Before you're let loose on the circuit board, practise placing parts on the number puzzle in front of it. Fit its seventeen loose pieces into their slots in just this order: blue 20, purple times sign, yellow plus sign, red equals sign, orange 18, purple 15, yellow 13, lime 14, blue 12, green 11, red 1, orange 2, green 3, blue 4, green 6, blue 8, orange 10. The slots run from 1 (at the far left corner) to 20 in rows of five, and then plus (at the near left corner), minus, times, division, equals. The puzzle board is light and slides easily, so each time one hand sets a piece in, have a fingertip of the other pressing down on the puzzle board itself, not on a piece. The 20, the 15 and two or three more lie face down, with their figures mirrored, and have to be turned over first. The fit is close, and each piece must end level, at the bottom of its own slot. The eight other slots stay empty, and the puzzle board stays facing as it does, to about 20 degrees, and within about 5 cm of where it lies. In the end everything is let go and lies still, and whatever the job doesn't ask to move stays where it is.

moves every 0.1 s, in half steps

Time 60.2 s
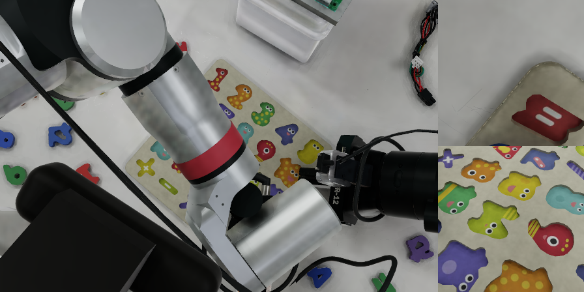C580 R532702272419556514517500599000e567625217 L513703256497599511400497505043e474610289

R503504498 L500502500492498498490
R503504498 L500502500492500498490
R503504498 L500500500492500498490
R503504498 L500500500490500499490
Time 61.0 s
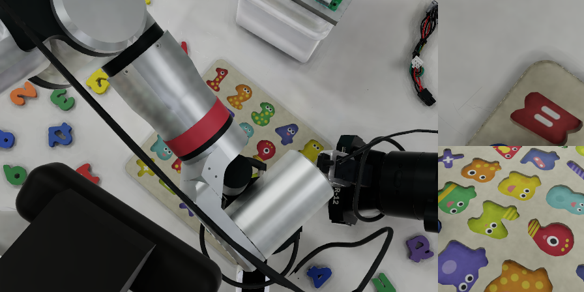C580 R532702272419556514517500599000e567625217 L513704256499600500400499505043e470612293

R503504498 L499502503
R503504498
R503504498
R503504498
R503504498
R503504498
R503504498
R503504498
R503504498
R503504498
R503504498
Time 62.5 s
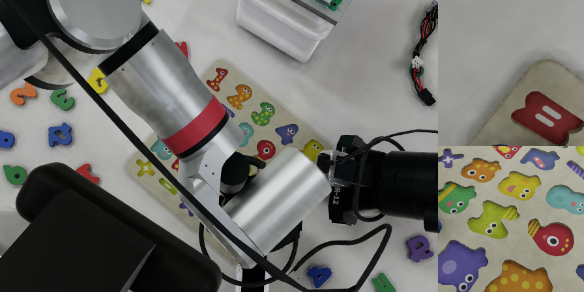C580 R532702272419556514517500599000e567624217 L513704256500600500400500505049e469612294

R503504498
R503504498
R503504498
R503504498
R503504498
R503504498
R503504498
R502490499 L498488501
R500476500 L498476501
R485442491 L487444520497484499500
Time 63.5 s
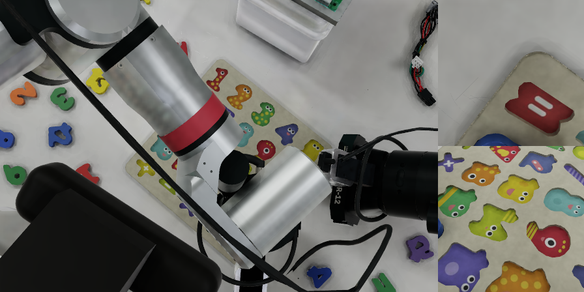C580 R532699272419557514518500598000e570622215 L512701257499600500400499503049e468611295

R472420482 L472418541496468500500
R482448483 L482444535498478501500
R493484493 L498480508
L500496493
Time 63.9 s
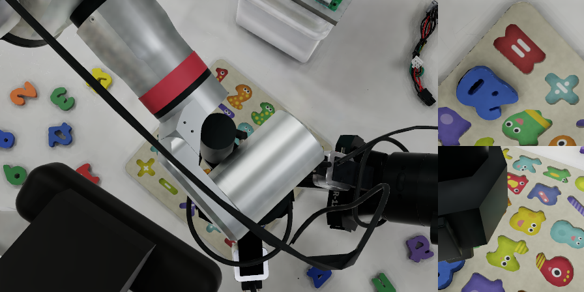C580 R529691270419557514517500599000e576617209 L509693263499600499400499491049e464606302

R497498499 L501496494
R497498499 L501496494
R497498499 L501496494
L502498496
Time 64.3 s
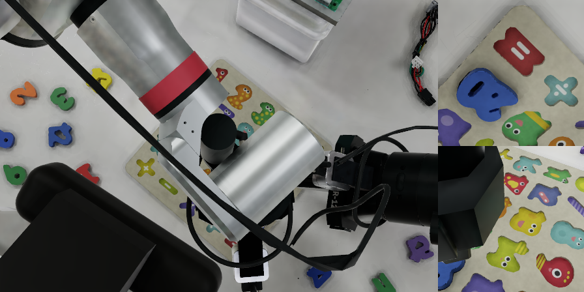C580 R529691270419557514517500599000e576617209 L509692262499600499400498491049e464606302

hold
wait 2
L498500504500496500500e495500503
L493500516499484498500e485500510
L488502534497468499500e469502522
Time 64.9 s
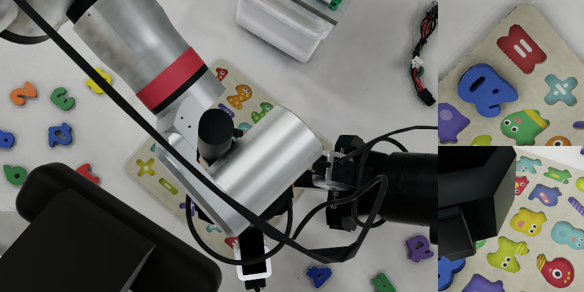C580 R529691270419557514517500599000e576617209 L508692264499600498401499483049e462606303

L480504550498452501500e454502529
L471504563498440501500e442502532
L461502574497432499500e428500536
L454502585498424501500e419498537
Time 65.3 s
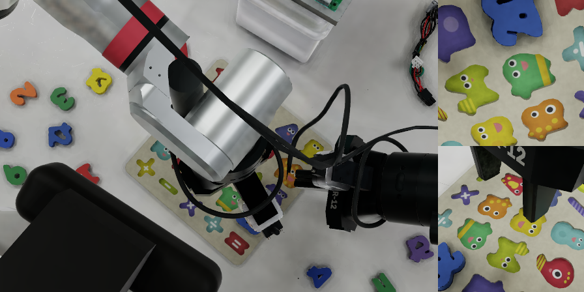C580 R529691270419557514517500599000e576617209 L502692277500600495420497441049e450606310

L446502591499420503500e416494532
L439502590501418502500e411492528
L432500587502420503500e411488523
L429498582504424502500e415486515
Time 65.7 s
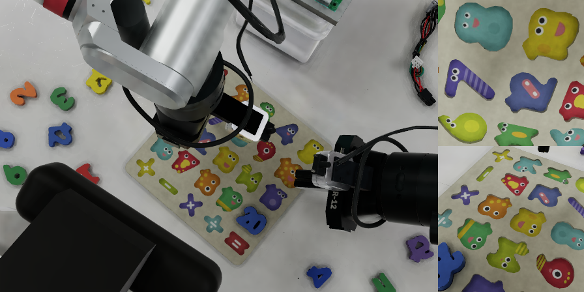C580 R529691270419557514517500599000e576617209 L489692295500600496467496406049e433604315

L432496576504432502500e420482512
L434496568506440501500e430482506
L444494554506450501500e443484503
L456496539504464502500e458488501
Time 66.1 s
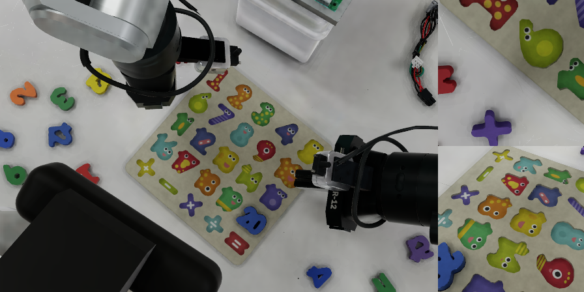C580 R529690270419557514517500599000e576617209 L477691307500600499508499400049e420600317

L474498526503480501500e476492499
L489500512503492501500e488496500
L497500502
hold
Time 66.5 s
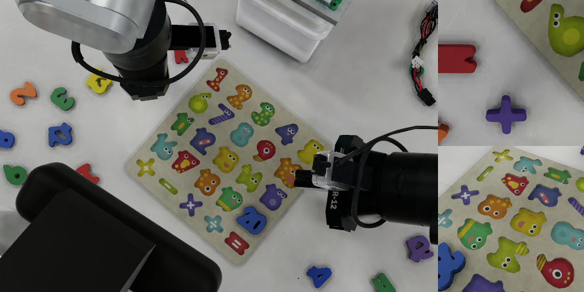C580 R529690270419557514517500599000e576617209 L475690309500600500515500401049e418600317

hold
hold
hold
hold
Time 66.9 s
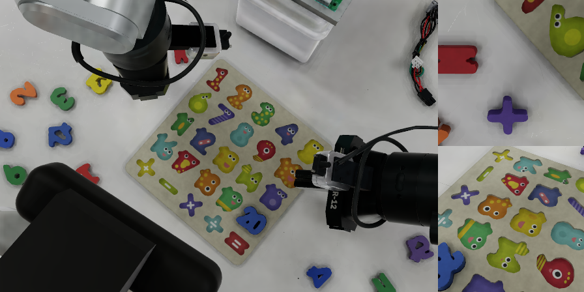C580 R529690270419557514517500599000e576618209 L475690310500600500515500401049e418600317

hold
hold
R492518495e491516496
R477554486e468550487
R473564479e459560483
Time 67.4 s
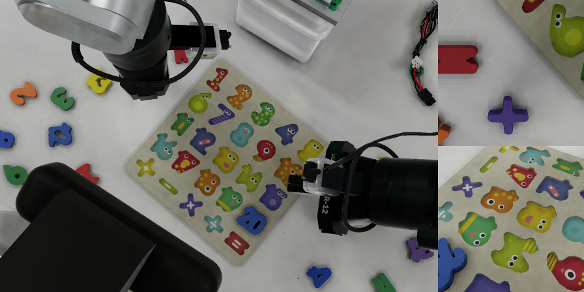C580 R526697268419557513516500599000e573622208 L475690310500600500515500401048e418600317

R485534488e477534486
R500508500
R504500502
hold
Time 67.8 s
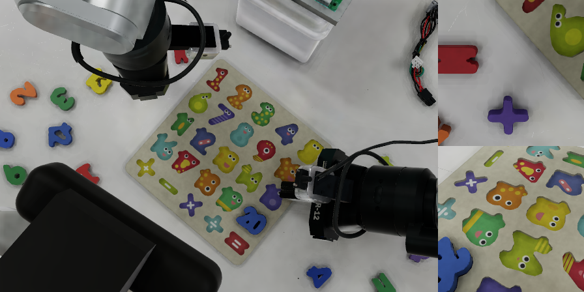C580 R525699267419557514517500599000e570626206 L475690310500600500515500401048e418601316

hold
L502530503e502524492
L502584503e504570472
L495600496e501582464
L491558489e498546478
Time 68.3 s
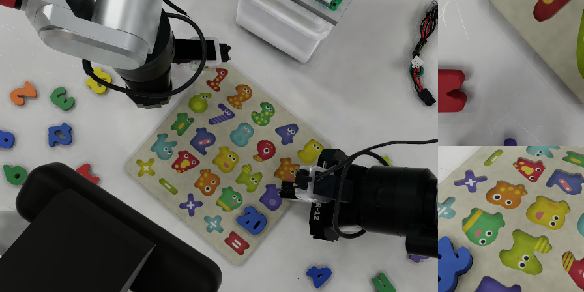C580 R525699267419557514517500599000e570626206 L474704310499600500514500401048e418610312

L497514495
L502500503
hold
hold
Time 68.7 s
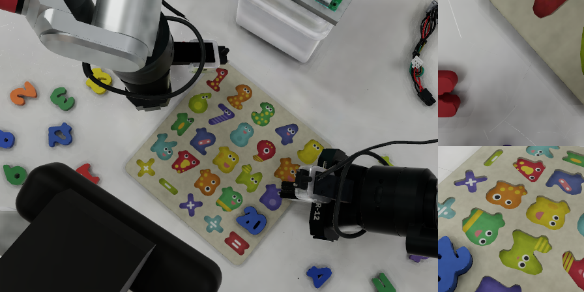C580 R525699267419557514517500599000e570626206 L474705310499600500515500401048e418612312

R500504500 L501500502500500500473
R500506500 L501500502500500500473
R500504500 L500500500500500500485
R500504500 L502500499500500500490
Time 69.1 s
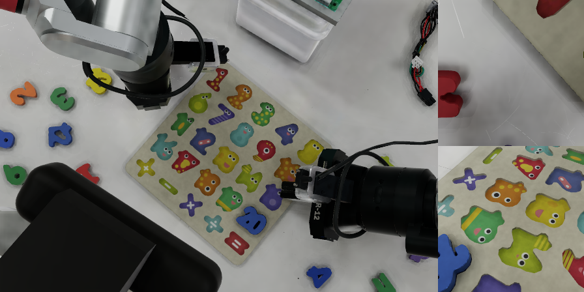C580 R525700267419557514517500599000e570626207 L474705310499600500515500401032e418612312

R500506500 L502500499500500500490
R500506500 L500500500500500500490
R499504498
R499504498
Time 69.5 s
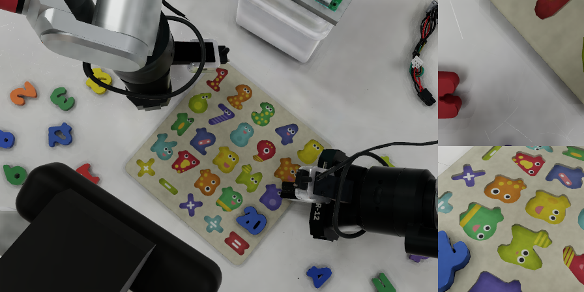C580 R525701267419557514517500599000e570626207 L474705310500600500515500401032e418612312

R499504498
R499506498
R499506498
R497504499
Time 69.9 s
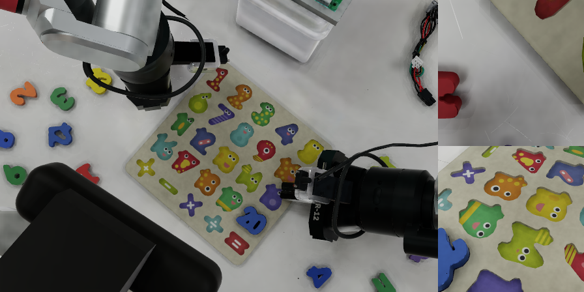C580 R525702267419557514517500599000e569627207 L474705310500600500515500401032e418612312

R500504500
R502506499
R503506498
R503506498
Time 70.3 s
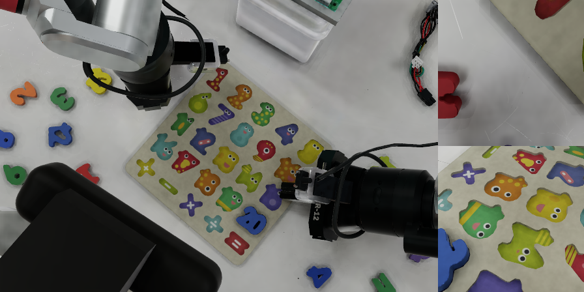C580 R525702267419556514517500599000e569627208 L474705310500600500515500401032e418612312

R502506499
R502506499
R503506498
R503506498
R502506499
R502506499
R503506498
R503506498
R502506499 L500488500
R502506499 L500476500
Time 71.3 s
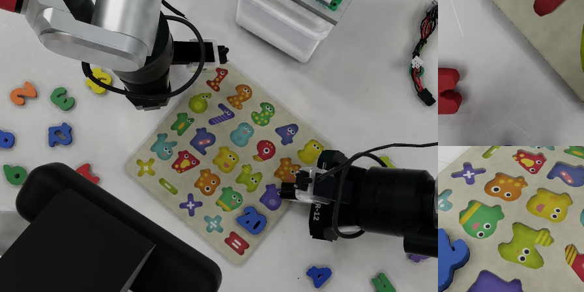C580 R525702267419556514517500599000e569627208 L474704310499600501514501401032e418611312

R503506498 L509452480499514498490
R503506498 L515438460499528498490
R502506499 L520432452499532498490
R502506499 L518434453500532500490
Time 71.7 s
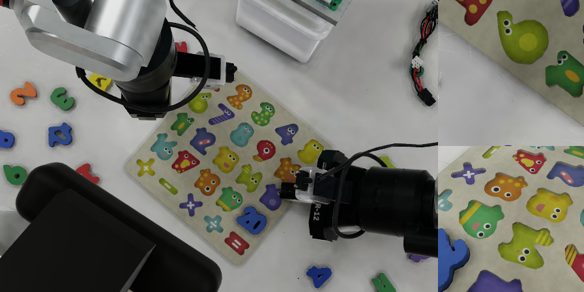C580 R525702267419556514517500599000e569627208 L477692303500600501496501400032e418606314

R503506498 L511460472500520500490
R503506498 L503488489499506498490e504484507
R502506499 L496500498e500488504
R502506499
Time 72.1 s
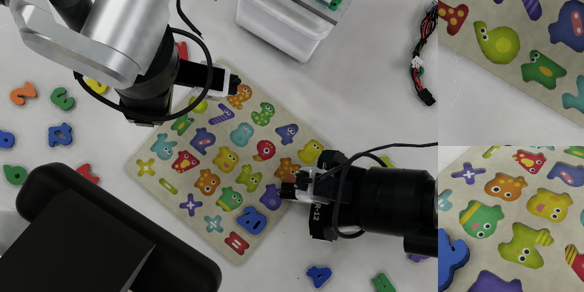C580 R525702267419556514517500599000e569627208 L478688301501600501490501400032e419604315

R503506498
R503506498 L498500497
R502506499
R502506499
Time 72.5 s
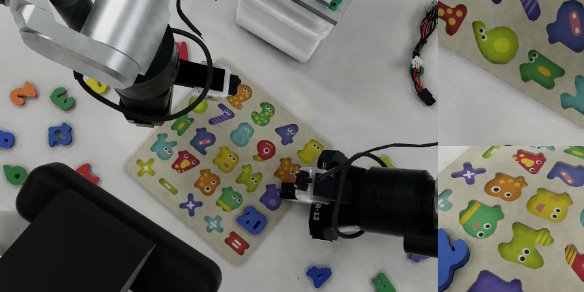C580 R525702267419556514517500599000e569627208 L478688300501600501491501400032e419604315

R503506498 Le500500500
R503506498 L501500497500506500490e503500501
R502506499 L501502494500514500490e504502500
R502506499 L505504492500520500490e507504500
R503506498 L507506489502524499490e511506498
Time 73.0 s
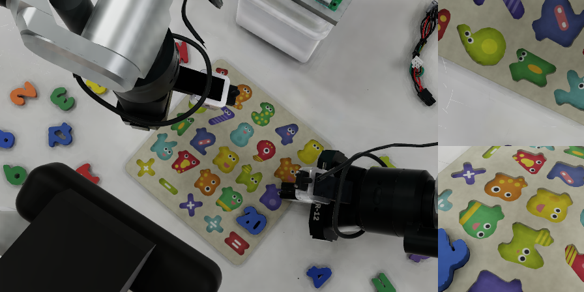C580 R525702267419556514517500599000e569627208 L478689299500600500480500402032e420604315

R503506498 L509508487502530499490e512506500
R502506499 L511508488502536499490e513506499
R502506499 L513508487503540498490e515508498
R503506498 L514508484503544498490e515508498
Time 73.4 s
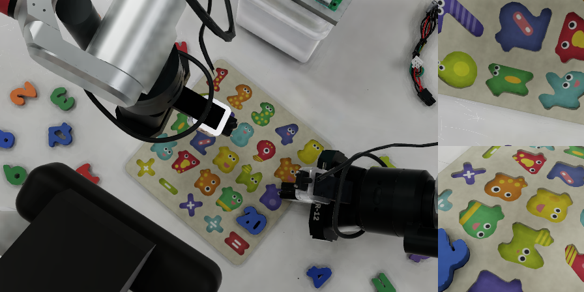C580 R525702267419556514517500599000e569627208 L480691296501600501454501411032e422605315

R503506498 L513510480503548498490e517508497
R502506499 L516510480503552498490e517510497
R502506499 L515510479503556498490e517510497
R503506498 L516510476503556498490e518508496
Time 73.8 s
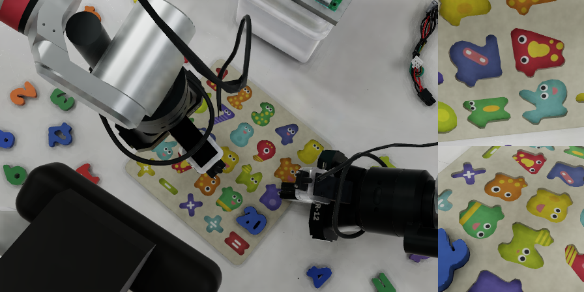C580 R525702267419556514517500599000e569627208 L482693291502600501424503436032e426607314

R503506498 L515510474503560498490e518508496
R502506499 L516510473503562498490e518510496
R502506499 L516510473505562497490e520510494
R503506498 L515510472505564497490e520508494
